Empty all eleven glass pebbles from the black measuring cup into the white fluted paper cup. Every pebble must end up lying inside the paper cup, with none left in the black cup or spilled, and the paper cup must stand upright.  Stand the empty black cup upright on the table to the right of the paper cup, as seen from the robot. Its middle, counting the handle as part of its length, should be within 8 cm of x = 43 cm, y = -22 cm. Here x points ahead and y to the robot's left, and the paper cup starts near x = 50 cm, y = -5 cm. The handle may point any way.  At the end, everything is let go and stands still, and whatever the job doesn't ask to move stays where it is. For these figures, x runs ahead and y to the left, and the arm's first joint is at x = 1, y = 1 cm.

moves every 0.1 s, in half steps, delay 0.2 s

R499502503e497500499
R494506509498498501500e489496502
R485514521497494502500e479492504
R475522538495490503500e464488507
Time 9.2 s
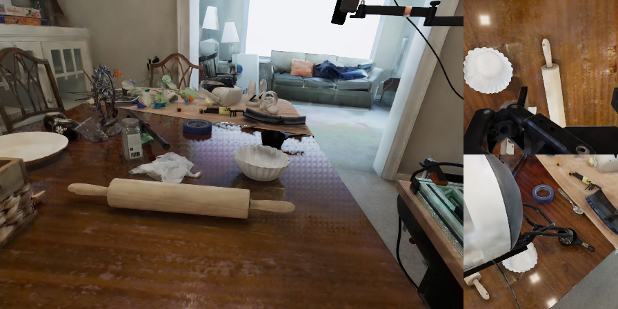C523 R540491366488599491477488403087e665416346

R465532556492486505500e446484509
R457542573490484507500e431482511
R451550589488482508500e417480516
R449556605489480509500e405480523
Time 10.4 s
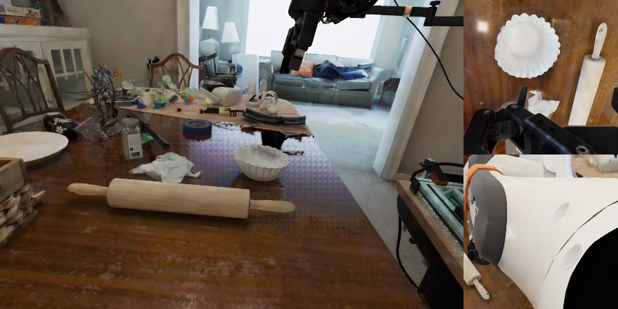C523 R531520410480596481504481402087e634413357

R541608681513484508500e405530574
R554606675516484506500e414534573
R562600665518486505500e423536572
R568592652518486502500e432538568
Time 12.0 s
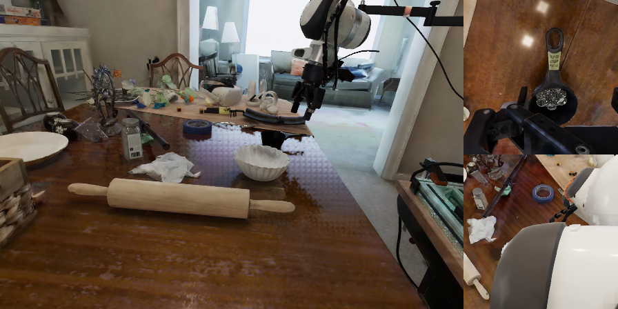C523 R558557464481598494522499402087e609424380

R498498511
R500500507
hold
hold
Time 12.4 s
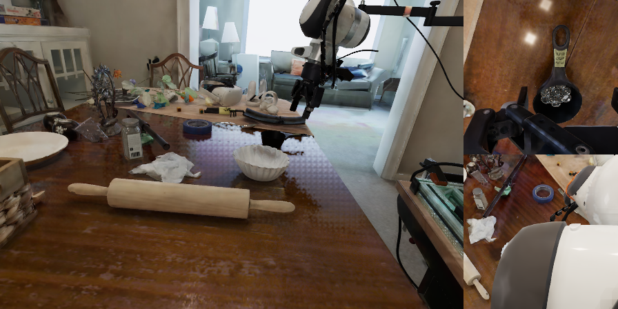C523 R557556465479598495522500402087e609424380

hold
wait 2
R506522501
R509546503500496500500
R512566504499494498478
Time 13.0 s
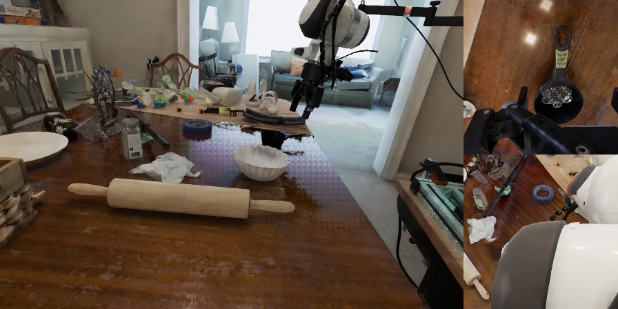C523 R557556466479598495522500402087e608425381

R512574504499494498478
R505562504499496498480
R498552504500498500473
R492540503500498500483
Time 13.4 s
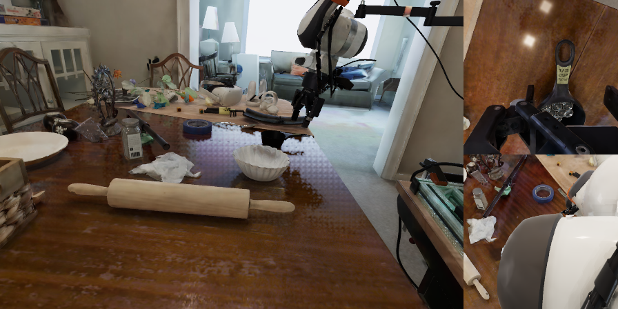C523 R560566466480598495524499403065e605427384

R491532501501498502484
R491526501501498502494
R493522500
R494518499
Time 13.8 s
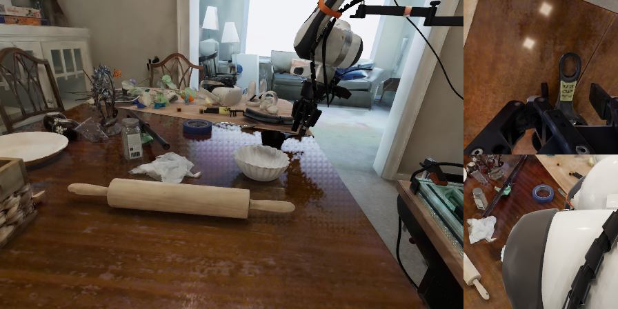C523 R560571466481598495525500403048e602430387

R494518499
R494518499
R493518500
R493512500
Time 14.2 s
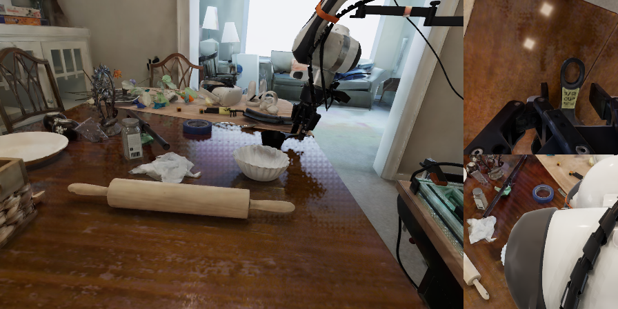C523 R560574466481598495525500403048e601432388

R493508500
R493502500
R493500500
R494498499
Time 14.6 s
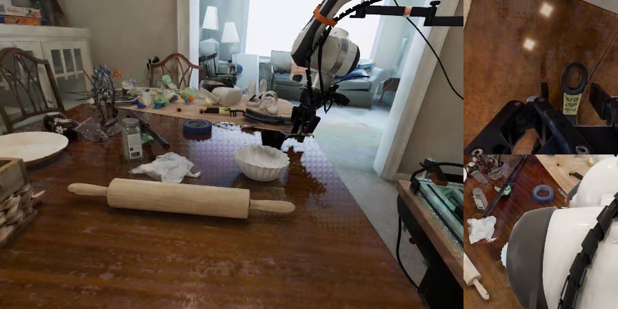C523 R560576467481598495525500403048e600433389

R494500499
R496500498
hold
hold
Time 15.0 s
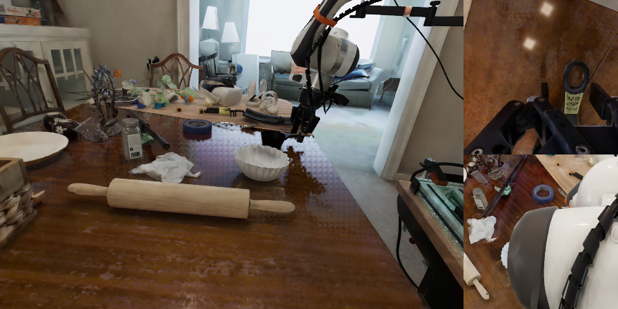C523 R560576467480598495525500403048e601433389

hold
hold
R499498498500500500460
R499498498500500500460
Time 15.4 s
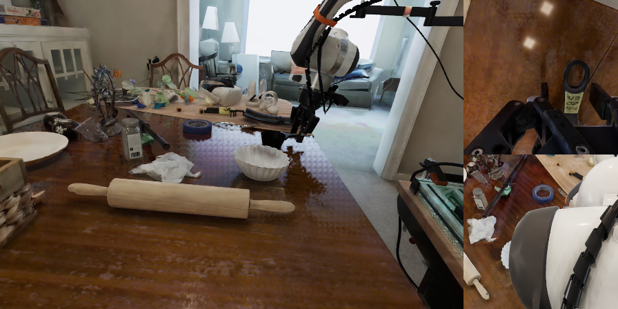C523 R559576466480598495525500403048e601433389

R499498498500500500460
R500498500500500500465
R500498500500500500475
R500498500500500500478
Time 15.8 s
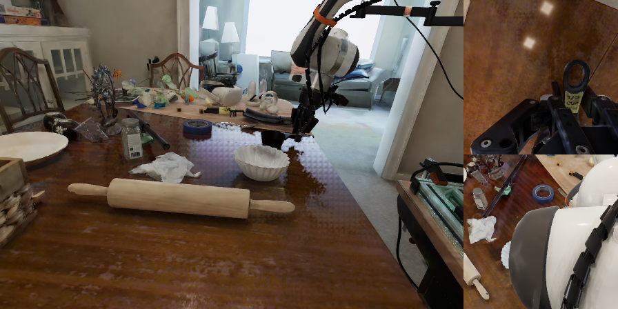C523 R559576466480598495525500403022e601433389

R500498500500500500478
R500498500500500500478
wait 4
R498474494
R495450489
R492426477500504500490
R492410462499508498490
R495410441495522496490
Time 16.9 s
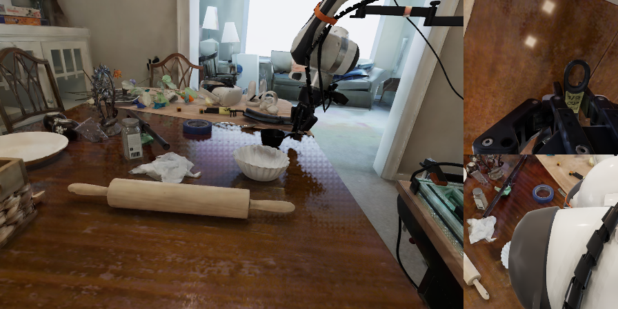C523 R558572468478598496525502403022e602431387

R495416427495534496490
R499430422492544495490
R502444422495550496490
R502454427497554495490
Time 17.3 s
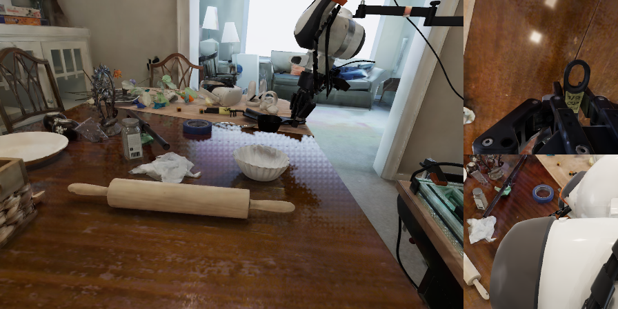C523 R554560462477597499512501401022e607425380

R502460430499556496490
R498462427499556496490
R497462426499556496490
R496464424497556492490
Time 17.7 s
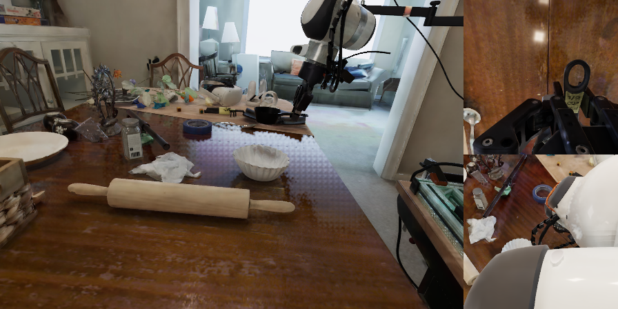C523 R551553454479598503485500401022e613420373

R495464422496556491490
R493468423493554485490
R493470423491554482490
R494474421486552478490
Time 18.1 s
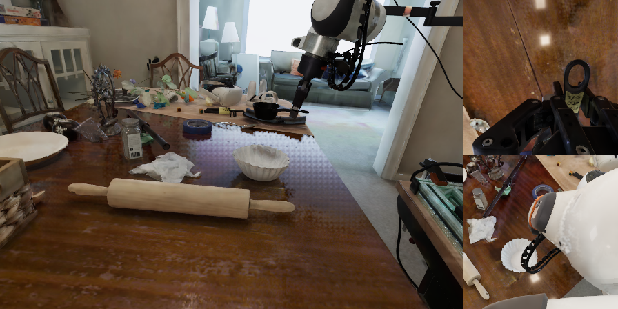C523 R548548445484598507459500409022e619417367

R495476422485552477490
R490476426484550475490
R486476428483550473490
R484478427480548473490
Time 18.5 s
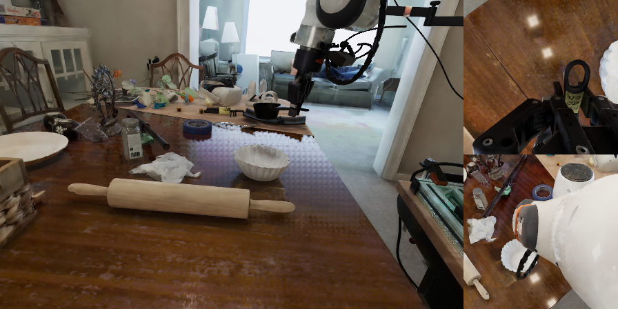C523 R546545433493600502438497422022e622415365

R483480430480548473490
R482482428478548474490
R478486426476548475490
R473490422473548477490
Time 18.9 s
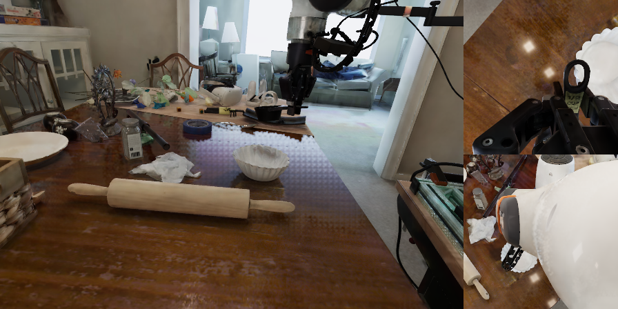C523 R542541422503600492422497438022e621415363

R470494421472548475490
R468496418470546476490
R466496415468544476490
R467496412467538479490
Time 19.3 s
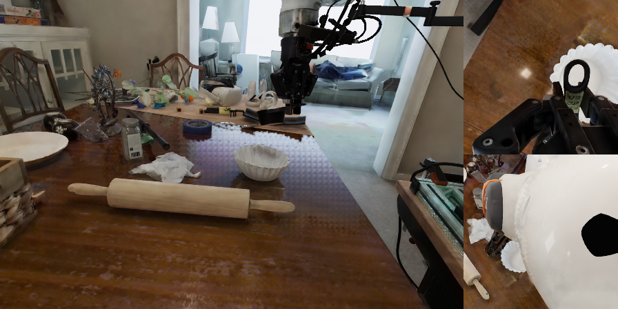C523 R538539410507597476410496457022e618416363

R467496412465532480490
R470498417468524480490
R474498426472516482490
R478500438477512484490
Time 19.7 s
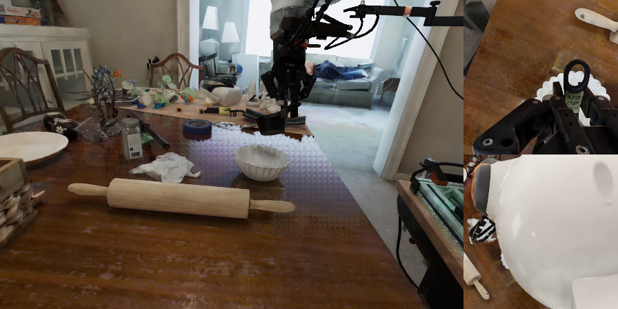C523 R533537397507591459404495472022e614417364

R486502457485508484490
R489502464489506486490
R491500468492506488490
R491500468494506487490
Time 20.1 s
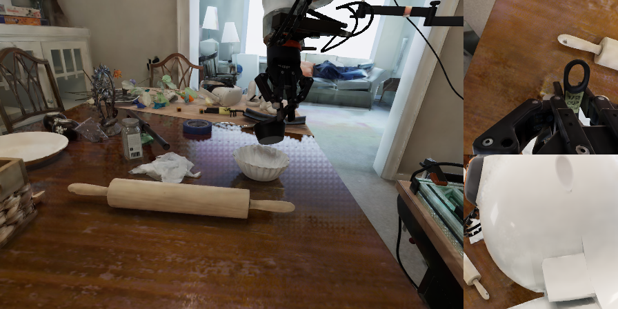C523 R530537390509587451403496476022e611418364

R494500468495504489490
R495500470495504489490
R496502472495504489490
R497502473495504489490
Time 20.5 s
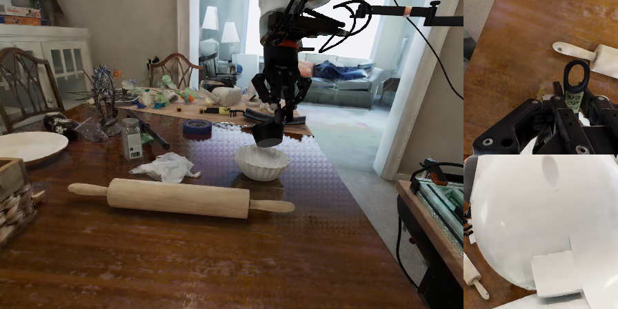C523 R528537386509586449403496476022e610419363

R498502475495504489490
R499502479495504489490
R502502484497504488490
R502502489497504488490
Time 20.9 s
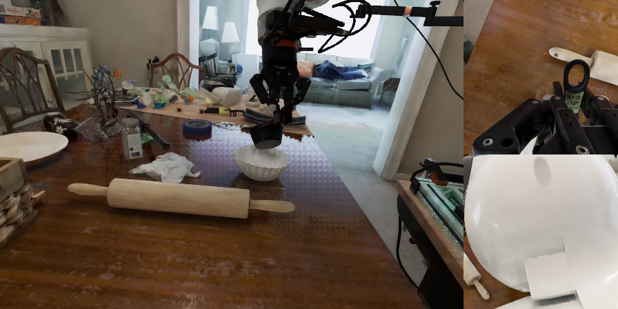C523 R527536384509585448403496476022e610419363

R503502491498504489490
R503502491498504489490
R505502492498504489490
R503504493499504491490
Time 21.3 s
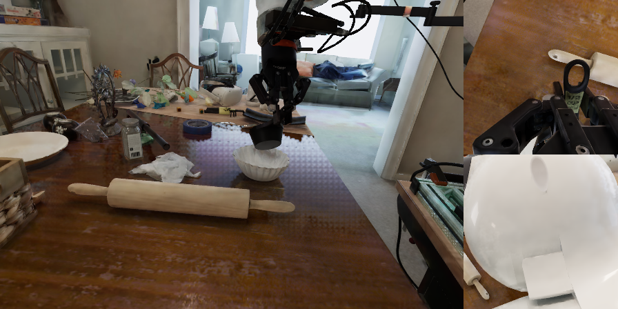C523 R527536383510585448403496477022e609419363

R501504497498502494490
hold
R502500503
R503498505
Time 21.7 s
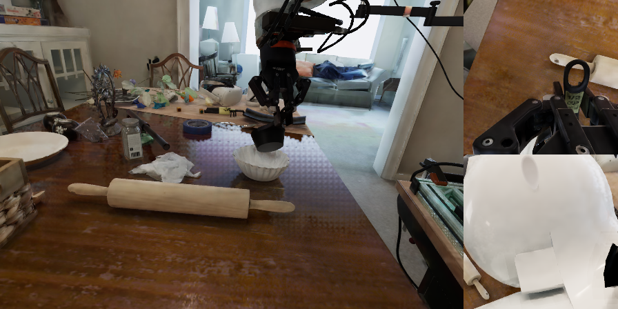C523 R527537382512584447402500478022e608419363

R502498503
hold
hold
hold
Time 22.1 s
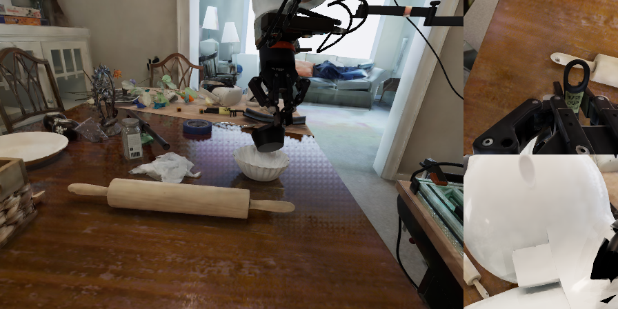C523 R528537383512584447402500478022e607420363

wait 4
R499496510486500497490
R498494518470500494490
R492494532457500492490
R485504546451500491490
R479512556449498491490
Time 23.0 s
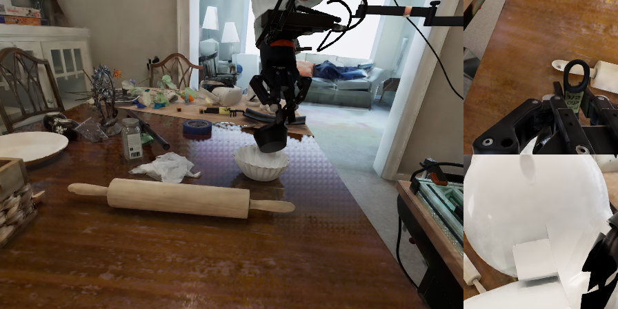C523 R529534382514577438402501479022e604422366

R476518559447498489490
R473520558449498491490
R472522556449498491490
R473520554451496491490
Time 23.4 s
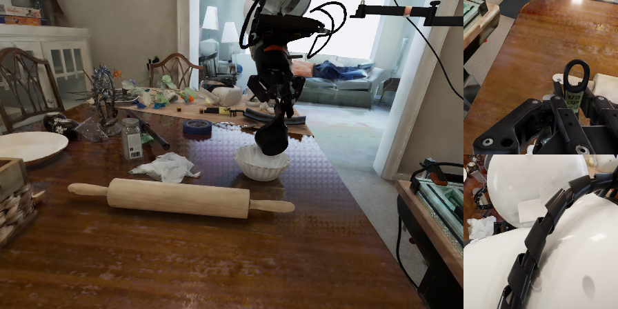C523 R528533389517558421402501479022e593432375

R473520554451496491490
R473518554454498492490
R474516552455498493490
R476514554455498493490
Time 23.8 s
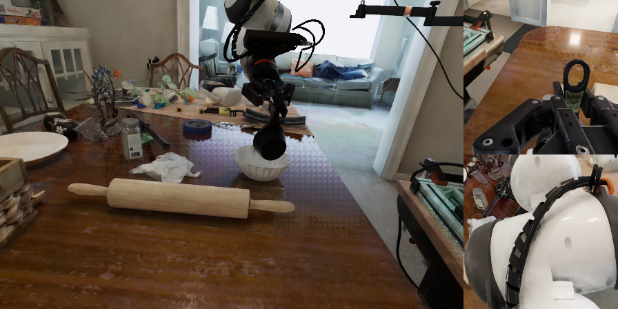C523 R526535395520537409402501479022e583448387

R477512556457500492490
R477510556458500491490
R479510552463500491490
R483510547468500492490
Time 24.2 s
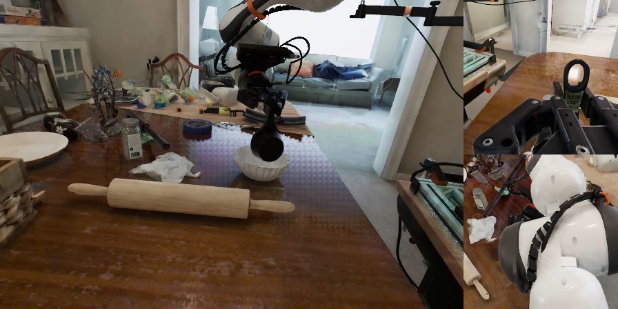C523 R525535400522516404402500478022e580465398

R484510541475500495490
R486508538478500495490
R487504535481500496490
R488504536481500496490
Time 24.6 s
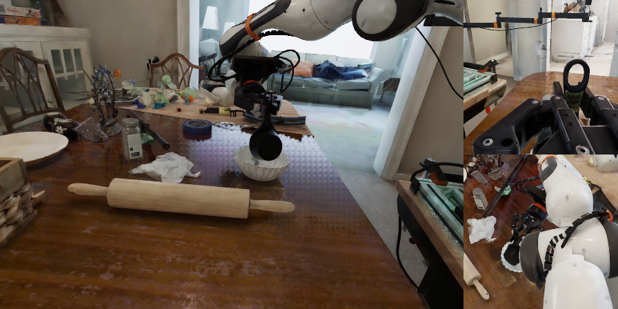C523 R523535404522501403403500478022e581482406

R491506534483502496490
R495510529490502499490e526604521
R498512523
R498508518
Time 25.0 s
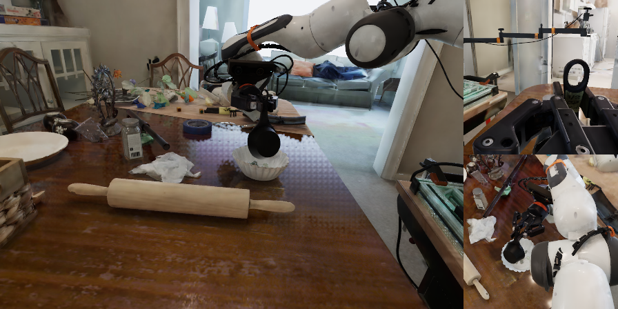C523 R522535407523492403403500477022e582495410

R494502513
R495500510
R497500509
R498502508
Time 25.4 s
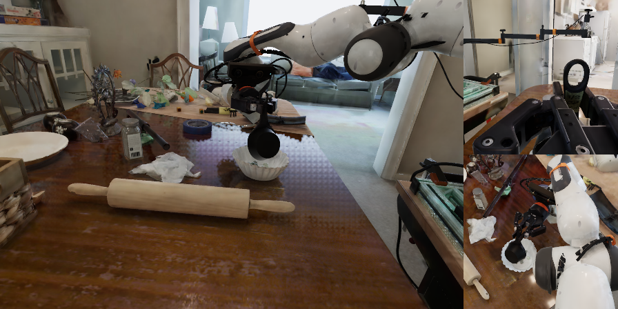C523 R522536408524492403403500476022e584501411

R499502506
hold
hold
R499500496
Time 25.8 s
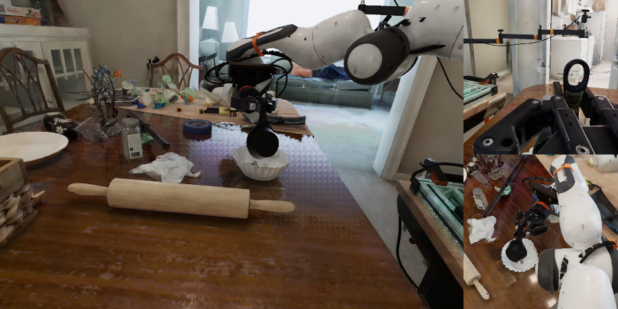C523 R522536410522491403402500478022e585503411

R499498496
R499498496
R499498496
R499498496
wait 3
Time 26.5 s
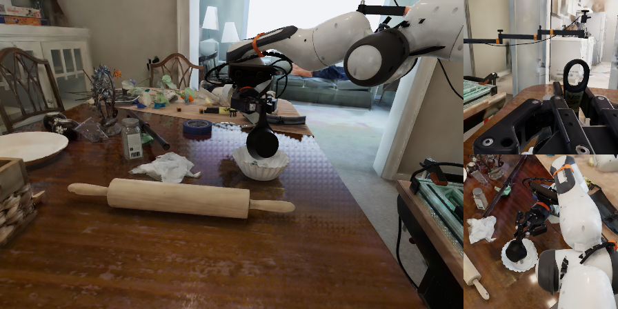C523 R522536409522491403403500478022e585503411

hold
hold
hold
hold
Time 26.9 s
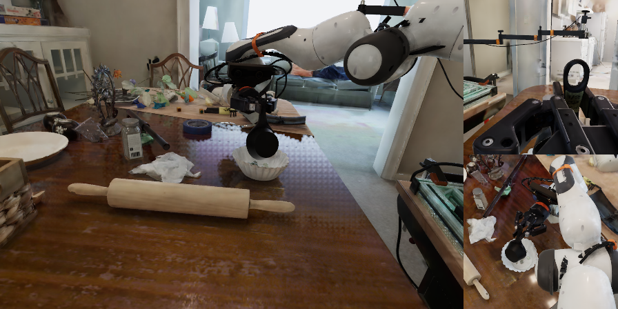C523 R521536409522491403403500478022e585503411

hold
hold
R500504500
R498504501
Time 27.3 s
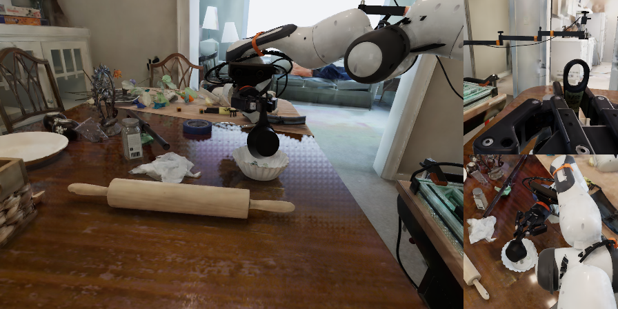C523 R522535409522491403402500478022e585502411

R498504501
R498504501
R502480503517494504490
R505458504530490506490
R514446507545484511490
R520436509552482514490
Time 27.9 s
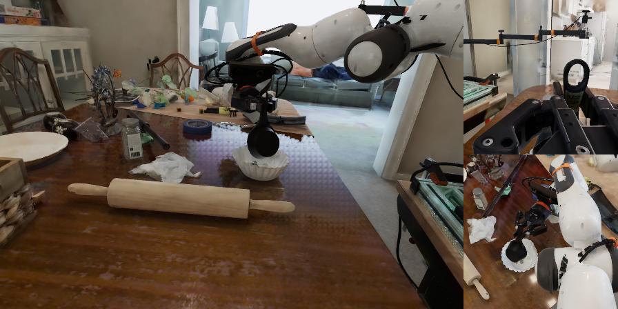C523 R523535410524495403403500476022e584497410

R528444510552482514490
R537458509549482516490
R547482510544482517490
R554500510543484518490
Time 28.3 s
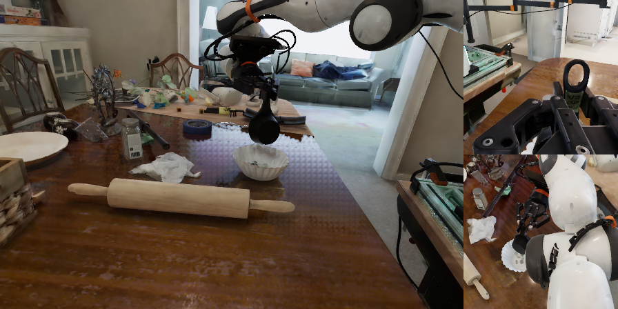C523 R525527413533525409406500466022e581478405

R559518507541484519490
R564526506541484519490
R566534502542482520490
R568540501540482522490
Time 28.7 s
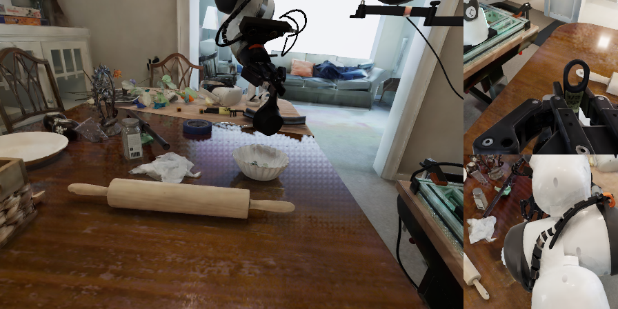C523 R532528418537549422410500457022e581458395

R568548499540482524490
R567552497541482526490
R565558498542482528490
R564560496540480529490
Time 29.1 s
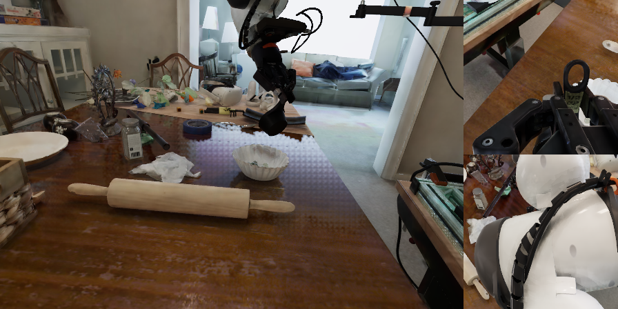C523 R540535423537570439414501448022e587441384

R559562495541480530490
R554564496540480531490
R550564496541482533490
R544564498539482534490
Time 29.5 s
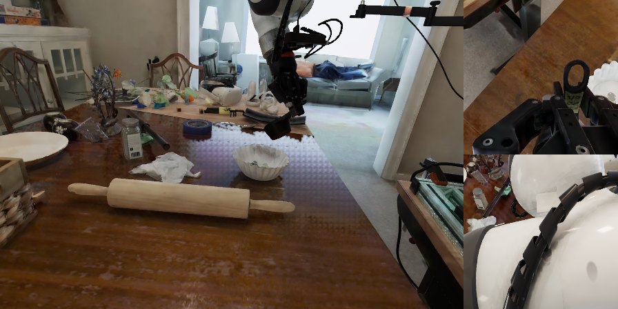C523 R549546427531586460420501440022e597429375

R538562497538482537490
R532558498538482537490
R526554500538482537490
R522552500537482538490
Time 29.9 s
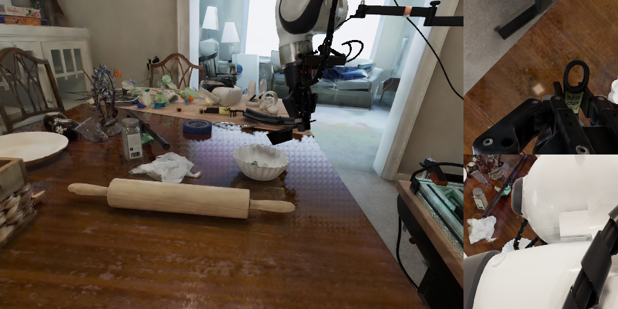C523 R555557429518596481426500432022e607421370

R514548500535480539490
R511544502535482539490
R503526501524488530490
R497524499519492526490
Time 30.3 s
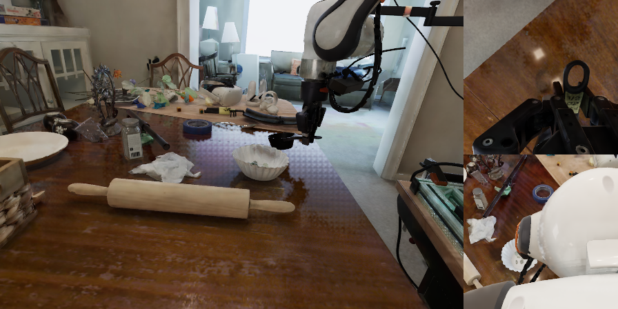C523 R559566430501600501435501424022e613418368

R488520503515494523490
R487520509515494523490
R490524514515496519490
R494520516510498512490
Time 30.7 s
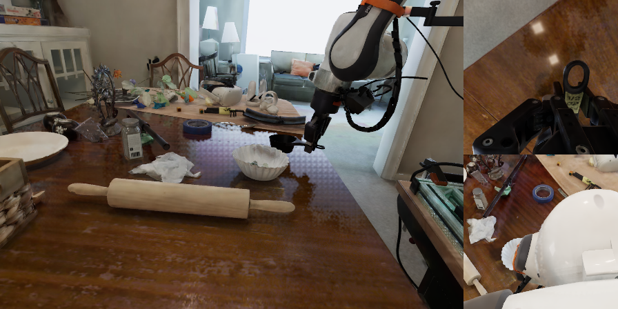C523 R559570428488599509439500421022e613418368

R492522517506502506490
R489522517
R485524514
R483526514
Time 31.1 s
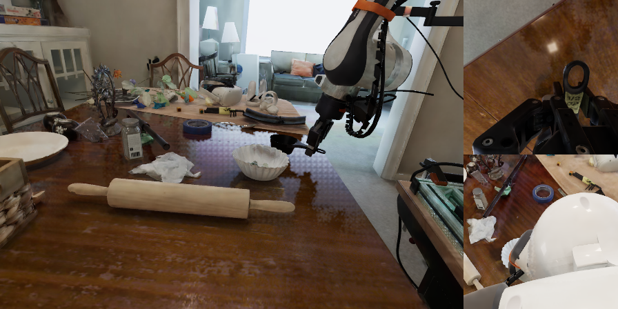C523 R561572428483598513441501419022e611419369

R481524515
R478520517
R476514518499506503490
R476512518499506503490
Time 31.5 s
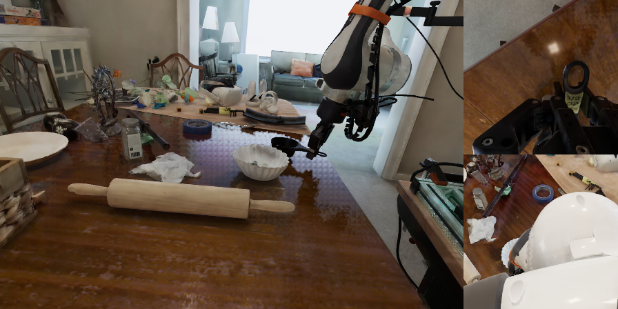C523 R562574427484598513441501419022e610420371

R476508518499506503490
R476508518499506503490
R479508516
R485508510
